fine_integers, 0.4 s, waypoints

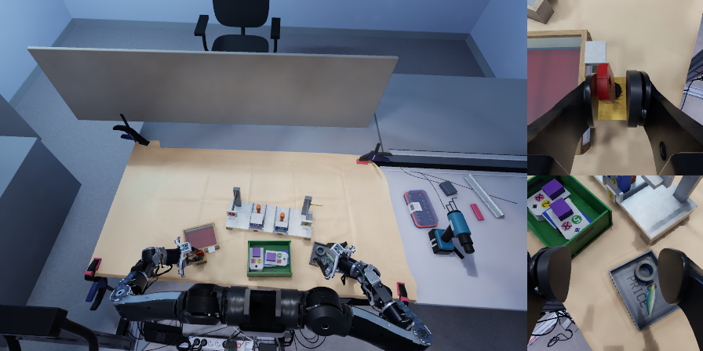R 245 -214 166, 57 63 -52, 74 -67 0, 75. L 241 267 71, 28 -80 -53, -95 -32 0, 22. Camera -143 1 1255, 55 2 -83, 5 -100 1
24511,-21402,16644,-22328,-9924,-12487,7492,24114,26718,7085,19050,-13588,10584,2244

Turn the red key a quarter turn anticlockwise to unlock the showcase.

24450,-21315,16566,-22395,-9858,-12464,7614,24190,26820,7095,18998,-13635,10653,0
